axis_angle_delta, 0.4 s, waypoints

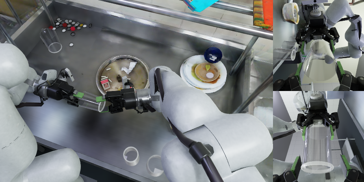R 334 283 229, -47 88 0, -1 0 -100, 86. L 333 349 233, 0 -100 1, 1 1 100, 71. Camera 1 -10 974, 51 18 -84, 33 -94 0

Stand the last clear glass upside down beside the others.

right position: -0.2 -0.2 0.6; rotation: -0.84 -0.54 -0.07 0.2; gripper: 8.2
left gripper: 3.0
